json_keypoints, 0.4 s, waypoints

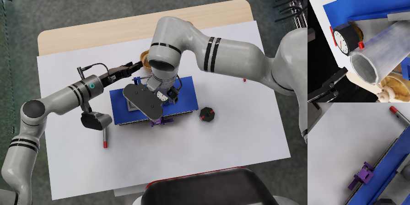R 325 -20 182, -3 0 -100, 77 64 -2, 63. L 422 50 156, 41 -76 -50, 30 64 -71, 40. Camera 155 35 984, 18 -3 -98, -17 -98 0
{"right": {"points": [327.9, -20.3, 301.7, 292.9, -47.0, 182.7, 356.2, 6.1, 180.9]}, "left": {"points": [372.7, 140.7, 216.5, 431.3, 68.7, 134.8, 413.6, 30.8, 177.3]}}

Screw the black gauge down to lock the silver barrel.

{"right": {"points": [323.1, -17.7, 289.8, 313.7, -58.5, 169.9, 332.2, 22.3, 169.6]}, "left": {"points": [373.3, 140.2, 216.2, 431.7, 67.9, 134.9, 414.3, 30.5, 176.9]}}
